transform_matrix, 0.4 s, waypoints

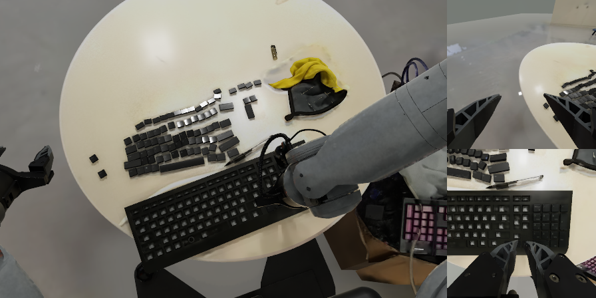R 255 -153 58, 18 1 -98, 5 -100 0, 17. L 464 308 147, 79 -21 -57, -28 -96 -3, 79. Camera 105 24 798, 36 -11 -93, -30 -96 0
right matrix: 0.983 0.052 0.178 0.255 0.051 -0.999 0.012 -0.153 0.178 -0.003 -0.984 0.058; gripper: 0.017
left matrix: 0.545 -0.276 0.792 0.464 -0.179 -0.961 -0.211 0.308 0.819 -0.027 -0.573 0.147; gripper: 0.079

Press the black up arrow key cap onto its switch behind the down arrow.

right matrix: 0.977 -0.118 0.178 0.318 -0.115 -0.993 -0.027 -0.307 0.180 0.006 -0.984 0.070; gripper: 0.016
